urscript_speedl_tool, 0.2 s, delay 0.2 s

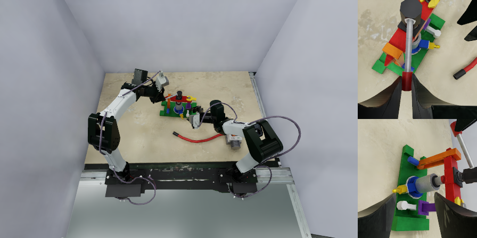R 47 842 490, -92 28 26, -1 -69 72, 55. L -94 785 566, 74 60 32, 41 -3 -91, 14. Camera 966, -1 88 48, 100 1 0

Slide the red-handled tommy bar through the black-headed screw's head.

speedl(in_tool([0.000, 0.000, 0.000, 0.00, 0.00, 0.00]), a=5) # right
rq_move(96) # right
speedl(in_tool([0.041, 0.002, 0.051, -0.03, -0.20, 0.09]), a=5) # left
rq_move(255) # left
